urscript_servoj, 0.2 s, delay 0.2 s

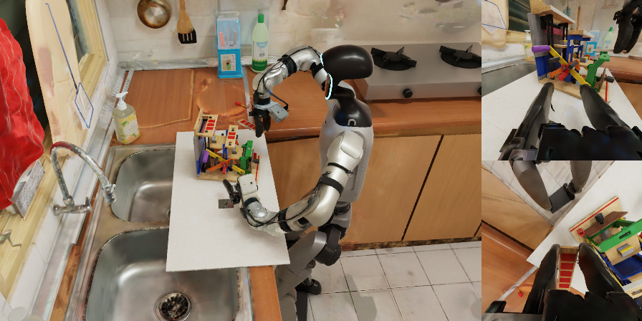R joints -115 -62 105 -10 28 -5 75, 254 -91 114, -3 9 -100, 59 80 6, 27. L joints -30 63 -70 14 -77 -43 -38, 313 119 66, 55 -84 -1, -84 -55 3, 39. Camera 143 1033 919, 12 -76 -64, -99 -16 0
servoj([-2.0155, -1.0860, 1.8366, -0.1727, 0.4889, -0.0830, 1.3166]) # right
rq_move(160) # right
servoj([-0.5166, 1.1057, -1.2208, 0.2478, -1.3398, -0.7497, -0.6604]) # left
rq_move(117) # left

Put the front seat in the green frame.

servoj([-2.0689, -1.0326, 1.8101, -0.2620, 0.5012, -0.0782, 1.3196]) # right
rq_move(255) # right
